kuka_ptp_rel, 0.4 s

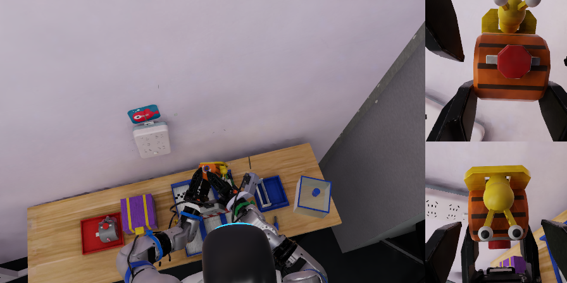R joints -18 -22 37 -10 93 -5 -17, 328 20 201, 82 56 -15, 8 -36 -93, 76. L joints -43 33 -80 13 5 14 62, 345 50 195, 90 -35 25, 9 -41 -91, 51. Camera -32 31 1159, 44 -1 -90, -5 -100 -1

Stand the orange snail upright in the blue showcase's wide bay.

R: PTP_REL {A1 -0.28, A2 0.38, A3 -0.17, A4 0.31, A5 -0.08, A6 0.35, A7 -0.16}
R: GRIP(20.5)
L: PTP_REL {A1 0.04, A2 -0.06, A3 0.09, A4 -0.06, A5 0.05, A6 0.07, A7 -0.04}
L: GRIP(8.6)
